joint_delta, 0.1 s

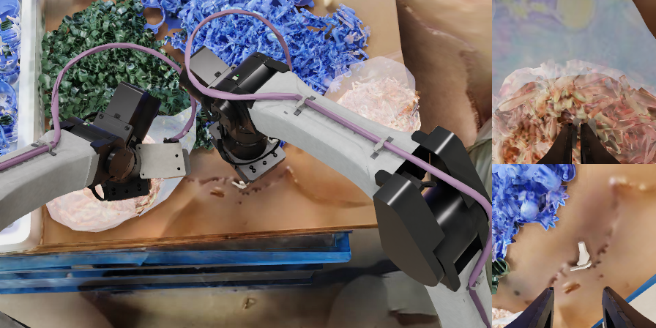R joints 46 127 105 -66 -1 98, 297 6 72, 0 3 -100, -79 -62 -2, 33. L joints -26 99 51 -29 -8 56, 304 192 24, 26 3 -96, -95 -17 -27, 5. Camera -3 1 854, 36 0 -93, 1 -100 0

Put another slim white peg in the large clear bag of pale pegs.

R499507494495504499499 L497485505497501492495
